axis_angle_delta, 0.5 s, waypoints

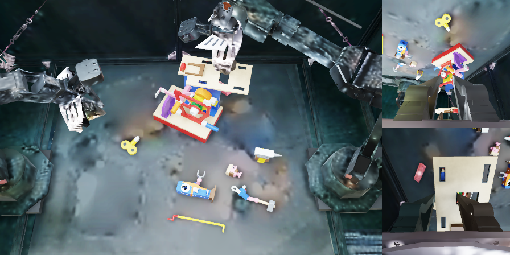R 220 -123 258, -2 -2 -100, -97 22 2, 36. L 108 188 235, 20 -58 -79, 94 35 -1, 18. Camera -313 -21 961, 45 -1 -89, -1 -100 1

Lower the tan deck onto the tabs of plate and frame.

right position: 1.7 5.2 -4.1; rotation: 0.09 -0.06 -0.99 14.7; gripper: 0.0
left position: 0.0 0.0 0.0; rotation: 0.81 0.38 -0.45 0.1; gripper: 1.7
